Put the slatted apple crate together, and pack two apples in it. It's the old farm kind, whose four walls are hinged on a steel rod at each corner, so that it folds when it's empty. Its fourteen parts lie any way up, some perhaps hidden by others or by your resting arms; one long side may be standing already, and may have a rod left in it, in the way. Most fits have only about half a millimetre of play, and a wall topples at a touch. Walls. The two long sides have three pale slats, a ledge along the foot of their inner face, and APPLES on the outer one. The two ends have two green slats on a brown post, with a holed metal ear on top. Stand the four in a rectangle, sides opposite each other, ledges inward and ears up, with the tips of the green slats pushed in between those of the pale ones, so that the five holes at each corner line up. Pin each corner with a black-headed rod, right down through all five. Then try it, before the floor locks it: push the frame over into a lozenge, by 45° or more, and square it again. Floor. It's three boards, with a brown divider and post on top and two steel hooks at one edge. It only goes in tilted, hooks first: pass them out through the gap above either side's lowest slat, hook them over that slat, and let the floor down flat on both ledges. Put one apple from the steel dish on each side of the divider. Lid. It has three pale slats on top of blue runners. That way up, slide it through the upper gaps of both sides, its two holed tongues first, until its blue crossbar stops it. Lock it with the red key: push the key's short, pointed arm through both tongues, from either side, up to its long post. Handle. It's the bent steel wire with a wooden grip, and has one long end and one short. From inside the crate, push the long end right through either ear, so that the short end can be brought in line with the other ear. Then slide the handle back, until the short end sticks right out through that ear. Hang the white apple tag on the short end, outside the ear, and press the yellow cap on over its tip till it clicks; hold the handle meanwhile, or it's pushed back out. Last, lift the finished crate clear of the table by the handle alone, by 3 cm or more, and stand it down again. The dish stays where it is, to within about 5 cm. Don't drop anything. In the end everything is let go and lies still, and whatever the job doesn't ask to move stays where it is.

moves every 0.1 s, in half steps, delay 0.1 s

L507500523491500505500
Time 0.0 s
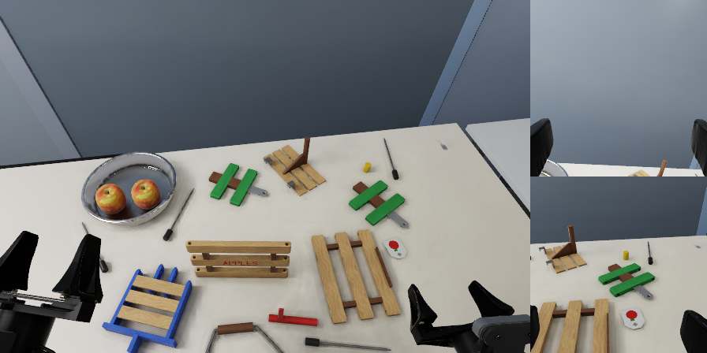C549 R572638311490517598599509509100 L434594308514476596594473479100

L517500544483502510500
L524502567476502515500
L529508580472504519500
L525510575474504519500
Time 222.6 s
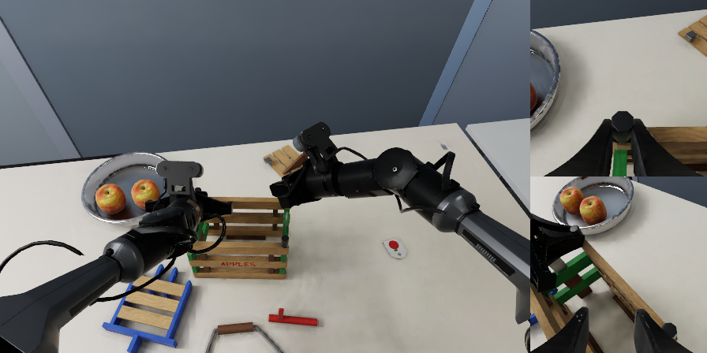C549 R504628356428559537562528573030 L463647364503561579600500496014

L494504497
L494504497
L496502500
L496502500
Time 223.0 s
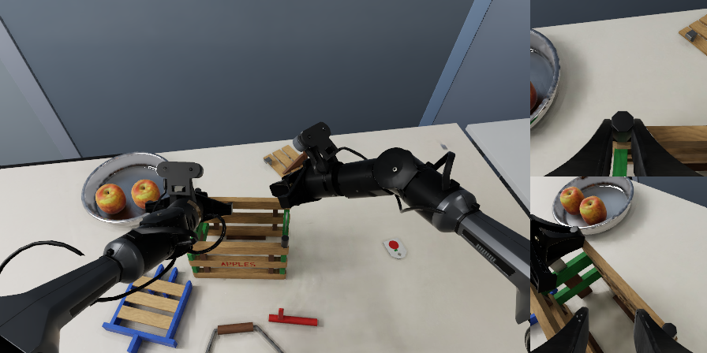C549 R504628356428559537562528573030 L463647363503562579600500496014

L496502500
L496502500
L496502500
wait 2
R525514507496500504500 L498502500500498500516
R551526512491500507500 L498500500500498500516
R568546508487498509500 L500500500500500500510
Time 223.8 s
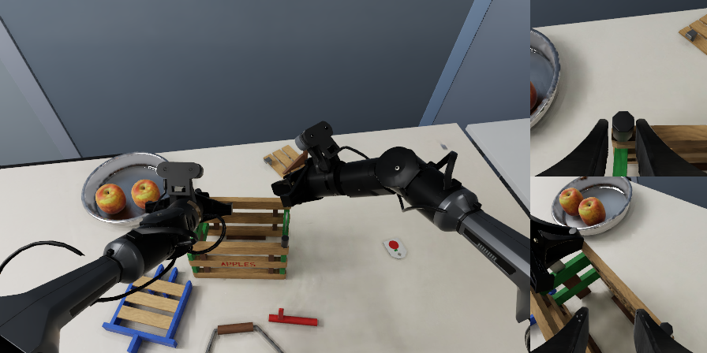C549 R506628357428558538562529573030 L463647363503562579600500496024

R567562498485496508500
R552560490487494509500
R548560485491492511500
R548562481492492513500
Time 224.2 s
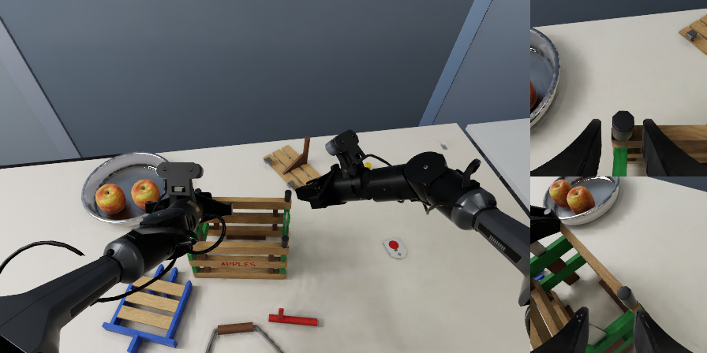C549 R517636359425557534560536571030 L463648363503562579600500496030

R546560481492492513500
R545562479494492515500 L499492490
R545562475496494520500 L498484480
R547566473497494522500 L499476472
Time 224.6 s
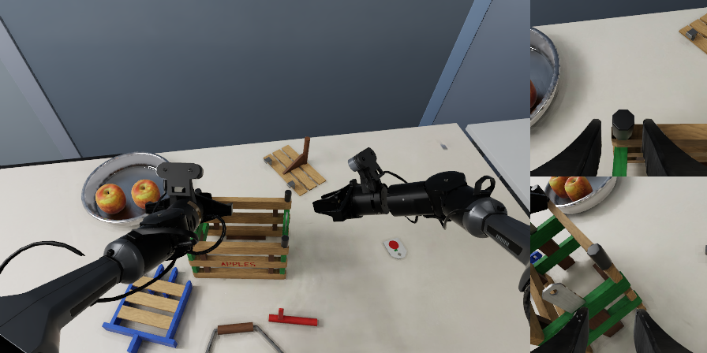C549 R526646357421552531556543571030 L463648363503562578600501496030

R531546477498496518500 L499474478
R529544475498498520500 L504468484
R531550471497500524500 L509464489502496496500
R532556469497500528500 L513460491502494496500
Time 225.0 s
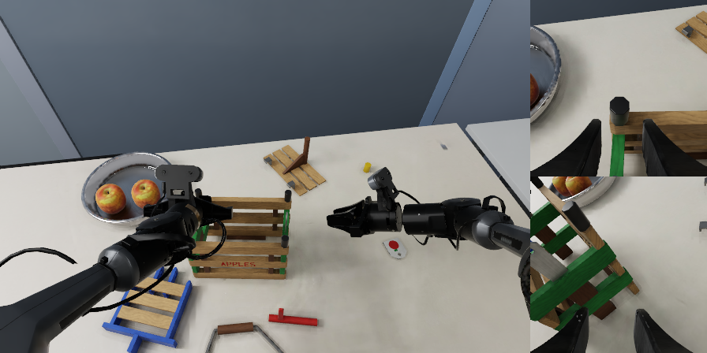C549 R534656354415544531551550570030 L464646359503563578600501496030

R519536476498498520500 L535446496501494494500
R502512482501496512500 L553434496501496494500
R493496487501496506500 L545446497
R491494487499496506500 L553460490496502496500
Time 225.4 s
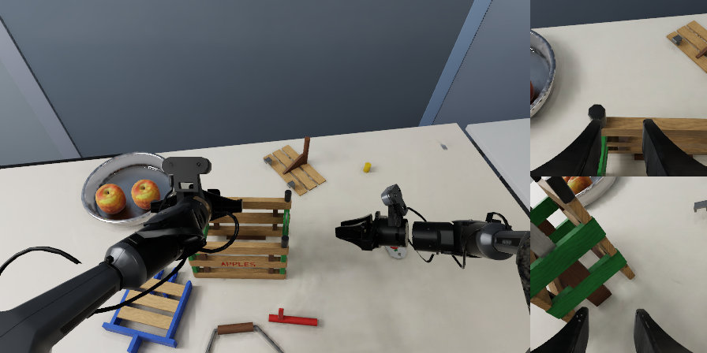C549 R537661353413538531548553570030 L471638358502562578600498498030

R493496487497498506500 L562468487495504495500
R493496487497498506500 L572466484493506495500
R495498489 L581472479490508497500
R497498494 L581478475488510499500
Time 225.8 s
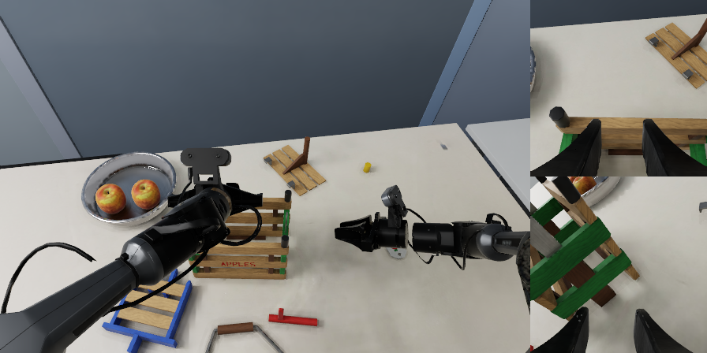C549 R537661352412537530547554570030 L480633357505564576600497496030

L580484473488510499500
L580492469486510498500
L581498465484512500500
L579504463482512500500
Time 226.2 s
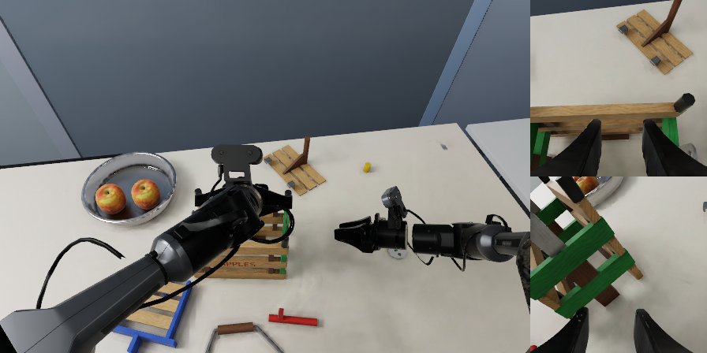C549 R536661351412536530546555570030 L493632352509569571600496491030

L571518464479508504500
L558526468479506506500
L545530473481504506500
L537526478483502504500
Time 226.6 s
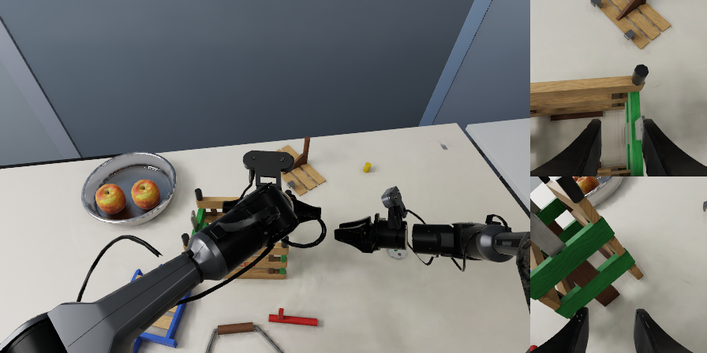C549 R536661351412536530546555570030 L504635347510577563599497487030

L526516485488502503500
L517514490490500503500
L511514495492498503500
L506514497494498501500
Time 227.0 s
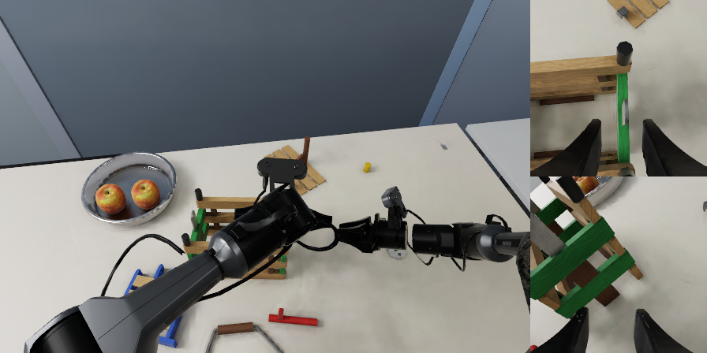C549 R536661351412536530546555570030 L508640345508582557599499487030

L504512496494498501500
L507512495494498501500
L507512495494496501500
L507510495494496501500
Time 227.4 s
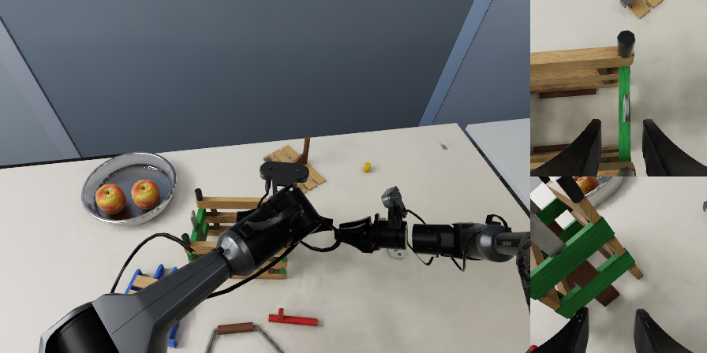C549 R536661351412536530546555570030 L508643344505584554599501489030

L506504497
L504498498
L504494498
L506494499
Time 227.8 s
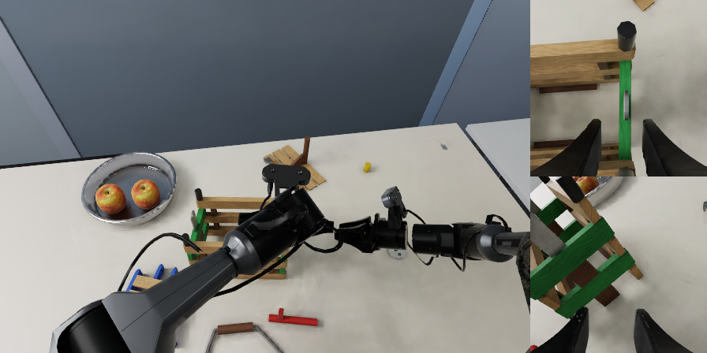C549 R536661351412536530546555570030 L508645344503585553599503490030

L506494499
L506494499
L504494498
L502496498
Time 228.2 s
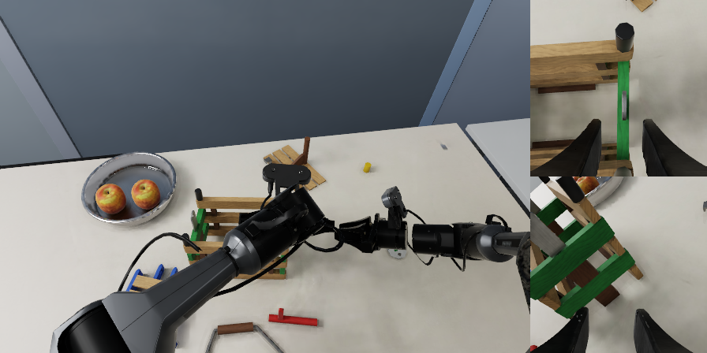C549 R536661351412536530546555570030 L509644344504585552599502490030

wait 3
L501512510
L502522518
L502526520
L506526521
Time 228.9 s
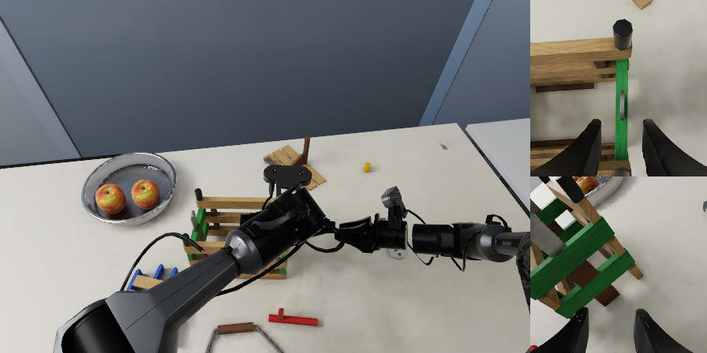C549 R536661351412536530546555570030 L509646344503586552599502490030

L503520523
L501516522
L500510518
L500510518
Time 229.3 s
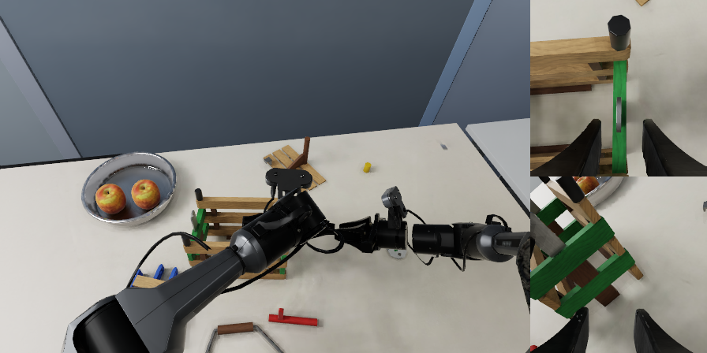C549 R536661351412536530546555570030 L510650346503586551599503490030

L502510518
L502514520
L500512518
L500506516
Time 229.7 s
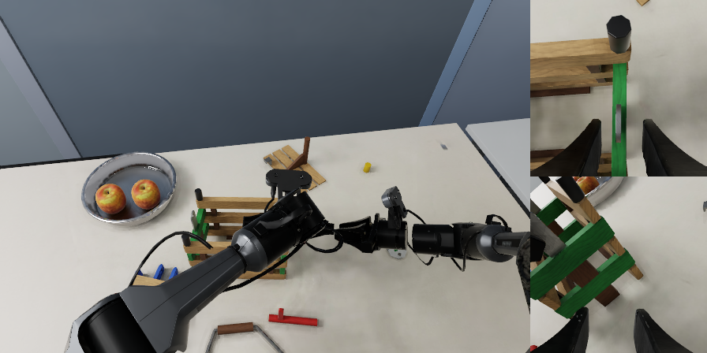C549 R536661351412536530546555570030 L510652347503586551599502490030

L501502512
L501500512
L501498512
L499500510
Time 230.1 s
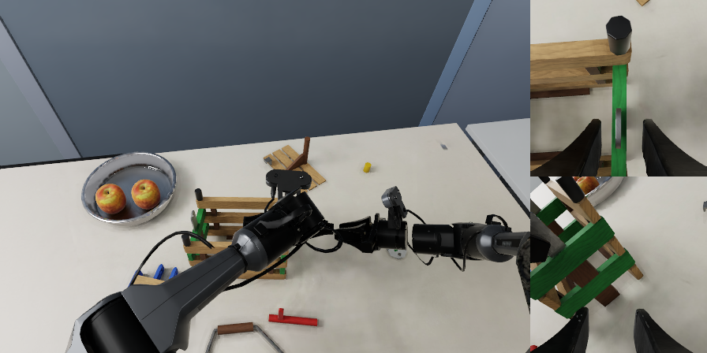C549 R536661351412536530546555570030 L510652348503586551599502490030

L499500508
L499500506
hold
hold
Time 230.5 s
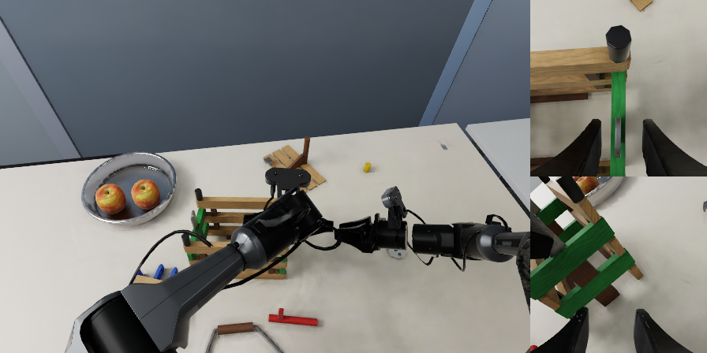C549 R536661351412536530546555570030 L510652349504585552599501490030

hold
hold
L498502500500500500470
L498502500500500500470
L498502500500500500484
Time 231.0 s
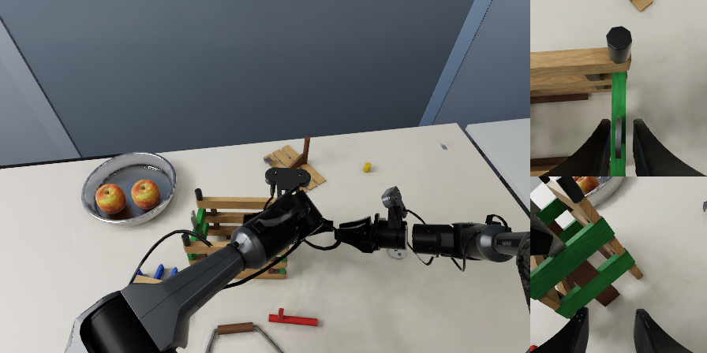C549 R536661351412536530546555570030 L510652349504585552599501490003

hold
L502502496
L502502496
L506500497500510500498
L510500497500520500498
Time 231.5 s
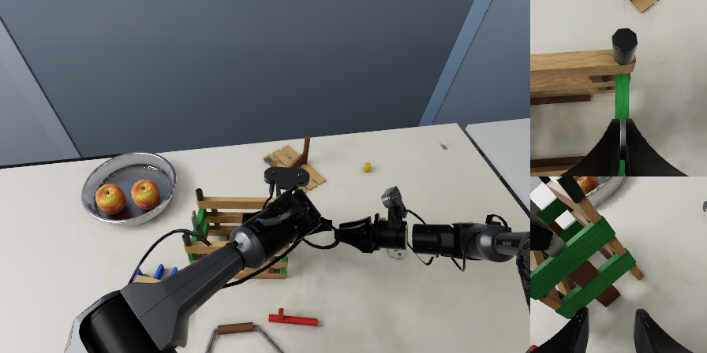C549 R536661351412536530546555570030 L510652349505585553599501490003

L519500496500532500498
L525500497500540500498
L527500497500546500498
L529498497500548500498
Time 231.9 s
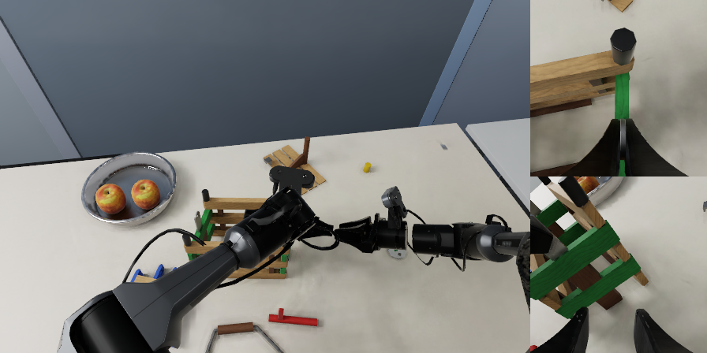C549 R536661351412536530546555570030 L512652349513585551596501474003

L530498497502550500498
L532498498502550500498
L537498496502550498498
L539498492502552498498
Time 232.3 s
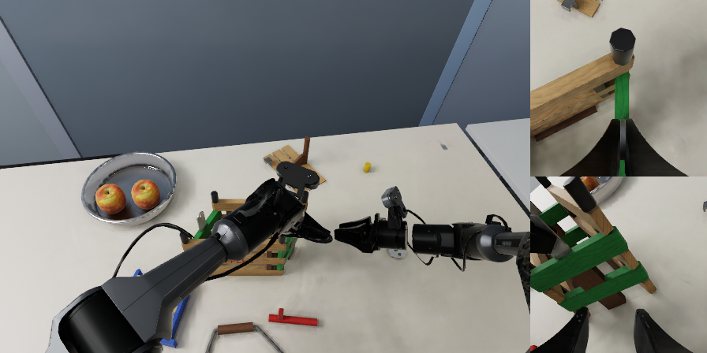C549 R536661351412536530546555570030 L514652350524585546587502451003

L541498491502550498498
L542498489500546498498
L540498488500538498498
L538498488500536498498
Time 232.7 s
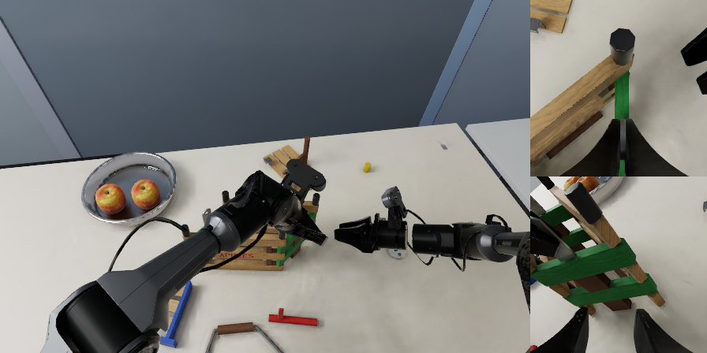C549 R536661351412536530546555570030 L517652350535585539571503429003

L536498488498538498498
L533498490498536498498
L527498489498524498498
L521500488498514498498
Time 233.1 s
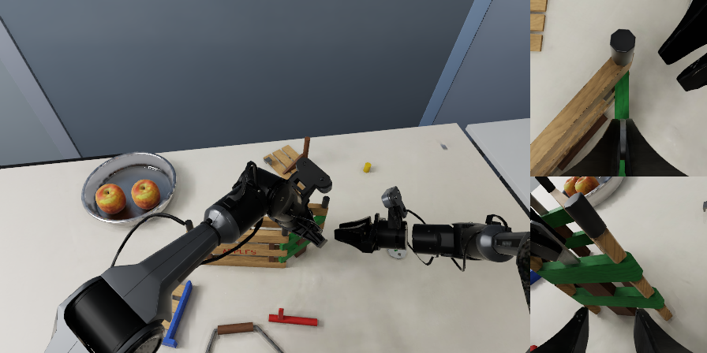C549 R536661351412536530546555570030 L520652350541585533560503420003

L519500488498508498498
L518500488498506498498
L518500488498506498498
L517500490
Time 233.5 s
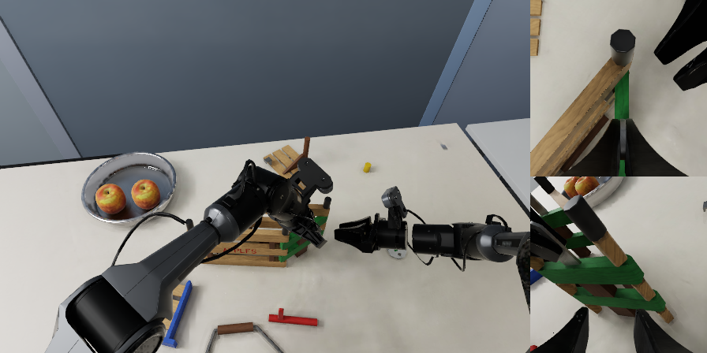C549 R536661351412536530546555570030 L520652350542585532557503418003

L517500490
L513500491
L511500491
L509500493
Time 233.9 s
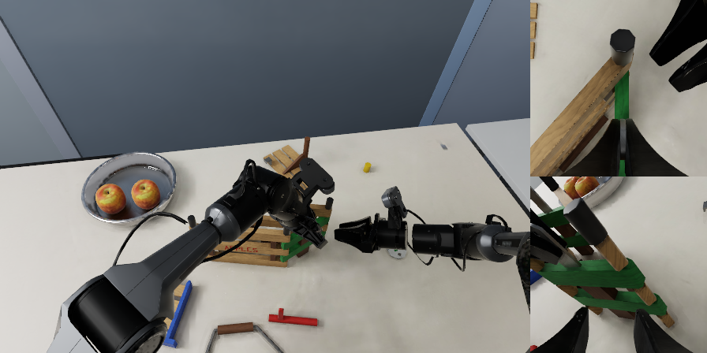C549 R536661351412536530546555570030 L521652349543585531556502417003

L507500495
L504500496
hold
hold
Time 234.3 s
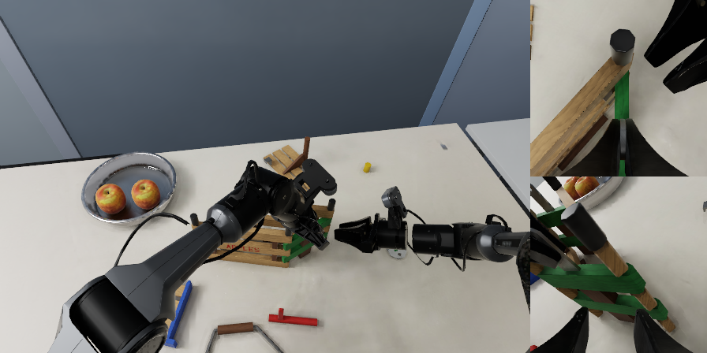C549 R536661351412536530546555570030 L522652349543585531555503416003

hold
L498500486498496500498
L495502471500494500498
L495502459498492500498
L493502453498490500498
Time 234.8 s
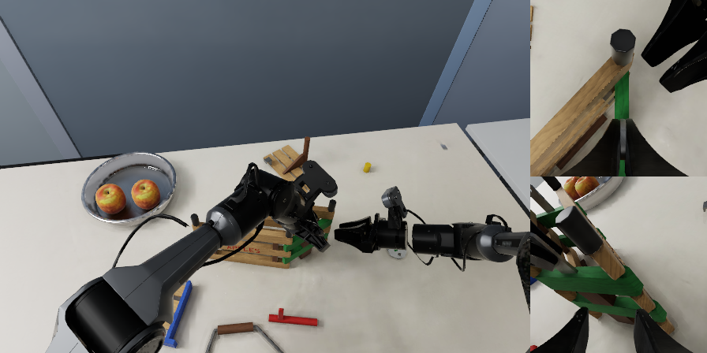C549 R536661351412536530546555570030 L522652347543584532555503417003

L492504451496488502498
L487504454496488502498
L481504458496486502498
L477504455496486502498
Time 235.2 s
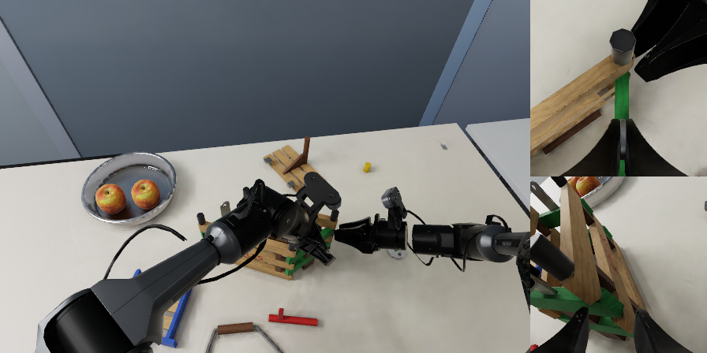C549 R536661350412536529546555570030 L523652341543584534559503420003

R502500504 L473506453494484503498
R501500506 L470506450494486503498
R501500506 L467506454496484504498
R502500504 L464506462498482504498
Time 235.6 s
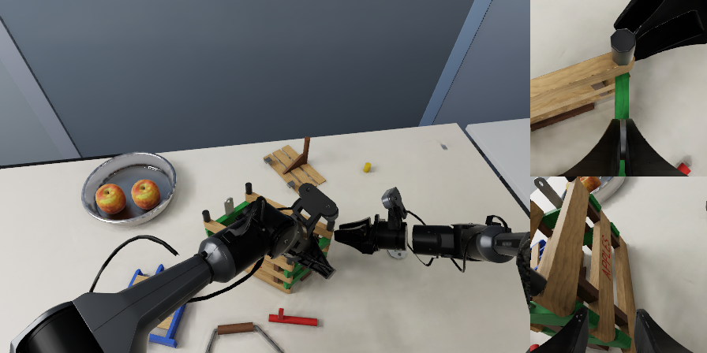C549 R536661350411536529546555570030 L520652334540584536565501424003

L458504481498478502498
L454504495498476502498
L449504508498474502498
L444502518500472504498
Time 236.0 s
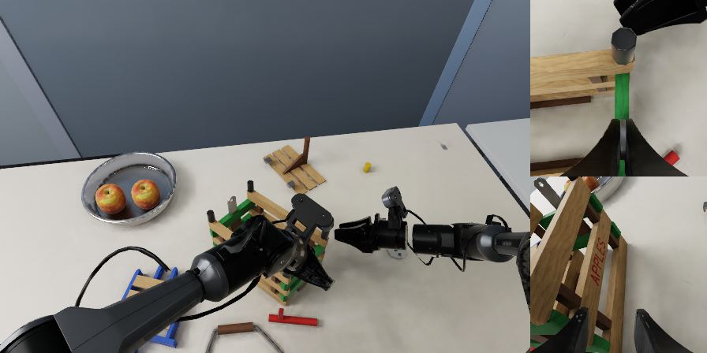C549 R536661351412536530546555569030 L518652329537584538571501430003

L439502525500470504498
L436502529500468504498
L442502528500476504498
L440504533500476504498
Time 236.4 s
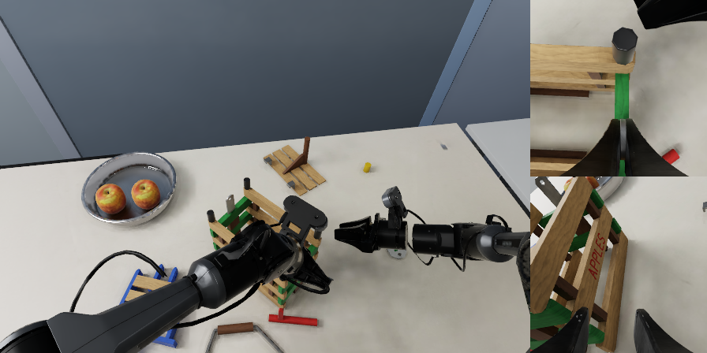C549 R536661351412536530546555569030 L515652329534584541578500437003

L438504535499476506498
L433504537499474506498
L436506535501478506498
L435508537501478506498
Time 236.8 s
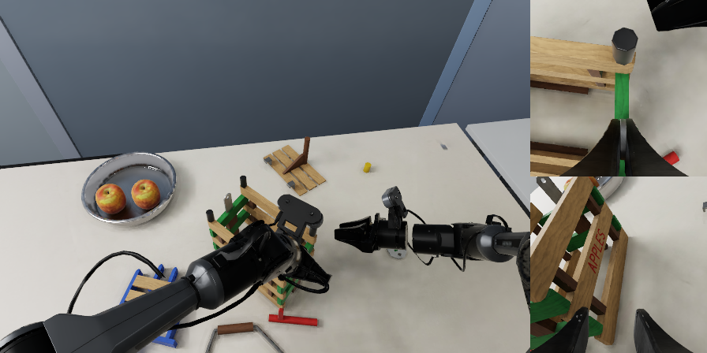C549 R536661351412536530546555569030 L514651330532584543583498444003

L431508538501478508498
L431508540501478508498
L427510542501478508498
L429512540501480510498
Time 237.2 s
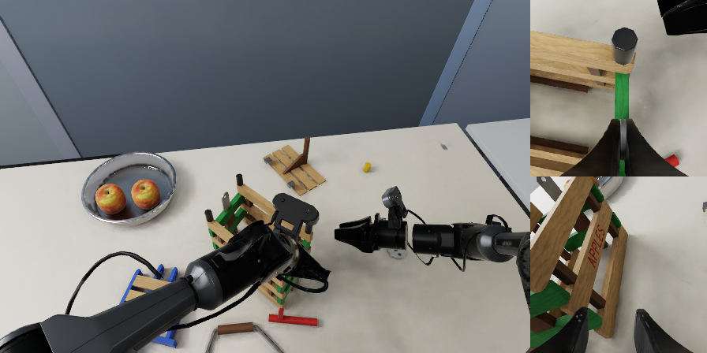C549 R536661351412536530546555569030 L513651330530584545585497448003

L431512536501484510498
L436512535501488510498
L438512533501488510498
L440512533501488510498
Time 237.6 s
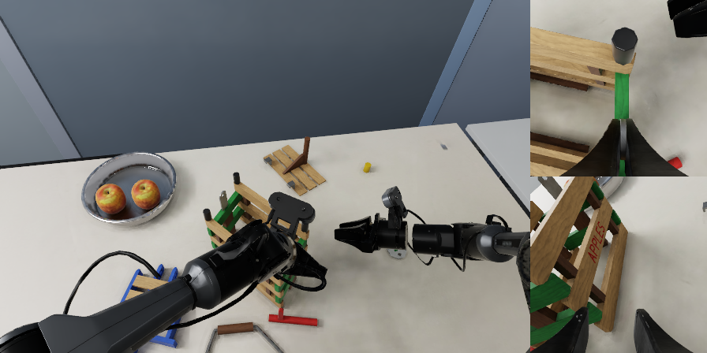C549 R536661351412536530546555569030 L512651331529584546587497450003

L440512533501490510498
L448510528501492510498
L468504518501496506498
L487500507
